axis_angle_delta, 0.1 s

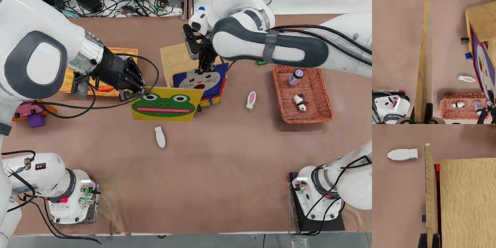R 387 -33 326, -8 22 -97, 97 26 -2, 6. L 219 138 478, 0 -52 -85, 100 1 0, 5. Camera -98 23 1034, 35 0 -94, -1 -100 -1

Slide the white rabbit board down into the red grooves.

right position: 0.1 0.4 -0.7; rotation: 0.95 0.21 0.21 0.9; gripper: 0.0
left position: 0.0 0.0 0.0; rotation: 0.75 0.38 0.55 0.1; gripper: 0.0
